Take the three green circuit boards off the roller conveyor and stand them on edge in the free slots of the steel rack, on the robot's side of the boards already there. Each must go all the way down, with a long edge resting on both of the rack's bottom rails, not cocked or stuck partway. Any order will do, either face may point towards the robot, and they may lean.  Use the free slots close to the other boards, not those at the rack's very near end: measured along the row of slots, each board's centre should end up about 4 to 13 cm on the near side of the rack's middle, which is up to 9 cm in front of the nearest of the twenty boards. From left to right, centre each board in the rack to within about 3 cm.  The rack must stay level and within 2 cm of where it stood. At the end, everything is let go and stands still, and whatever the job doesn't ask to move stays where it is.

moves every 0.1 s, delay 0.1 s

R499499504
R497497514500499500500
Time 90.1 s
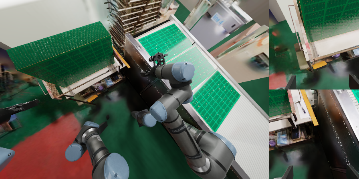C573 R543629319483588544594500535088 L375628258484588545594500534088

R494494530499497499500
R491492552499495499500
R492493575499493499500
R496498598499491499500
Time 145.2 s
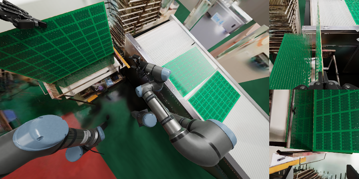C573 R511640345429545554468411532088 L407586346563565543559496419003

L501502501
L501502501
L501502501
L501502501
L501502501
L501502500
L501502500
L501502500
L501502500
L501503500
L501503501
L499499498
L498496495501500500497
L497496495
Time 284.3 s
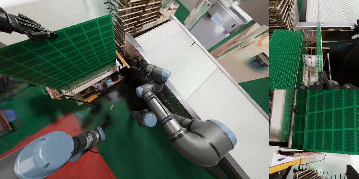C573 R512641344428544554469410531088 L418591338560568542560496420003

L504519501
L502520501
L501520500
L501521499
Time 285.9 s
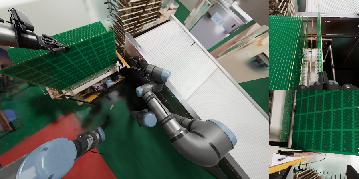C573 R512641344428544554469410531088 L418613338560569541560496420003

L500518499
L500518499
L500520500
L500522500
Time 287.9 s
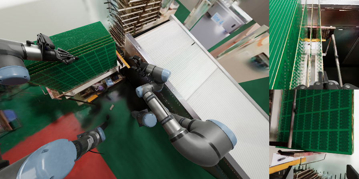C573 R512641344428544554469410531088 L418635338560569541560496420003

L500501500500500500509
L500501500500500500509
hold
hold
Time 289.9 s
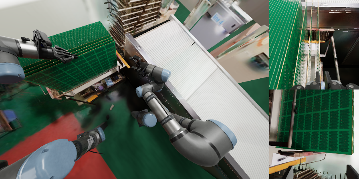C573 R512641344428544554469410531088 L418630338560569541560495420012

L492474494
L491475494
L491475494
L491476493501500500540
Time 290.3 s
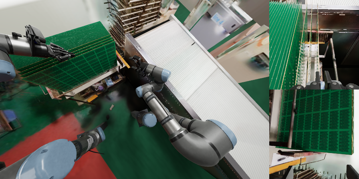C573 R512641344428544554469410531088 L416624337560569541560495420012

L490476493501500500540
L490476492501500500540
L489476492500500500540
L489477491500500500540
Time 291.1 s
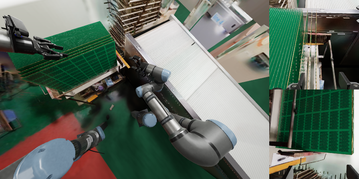C573 R512641344428544554469410531088 L412614334560569540560495420074

L498495499501500500514
L499497499
L499497500
L499498500
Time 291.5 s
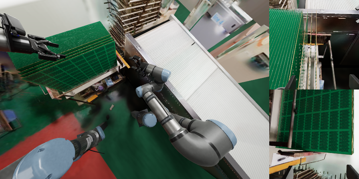C573 R512641344428544554469410531088 L411613333560569541560495420088

L500498500
hold
hold
hold
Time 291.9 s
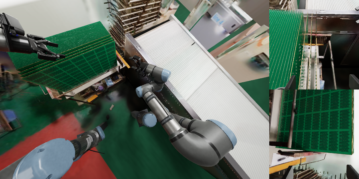C573 R512641344428544554469410531088 L411613333560569541560496420088

hold
hold
hold
hold
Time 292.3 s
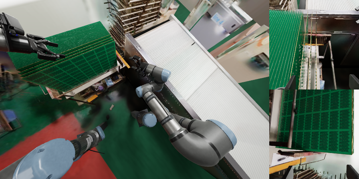C573 R512641344428544554469410531088 L411613333560569541560496420088

hold
hold
hold
hold
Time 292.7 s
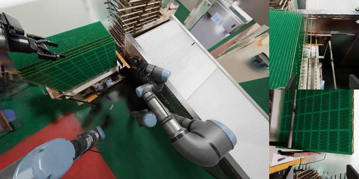C573 R512641344428544554469410531088 L411613333560569541560496420088

hold
hold
hold
hold
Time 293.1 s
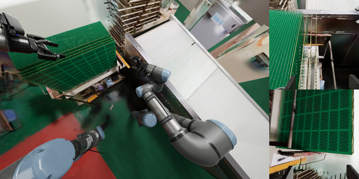C573 R512641344428544554469410532088 L411613333560569541560496420088

done
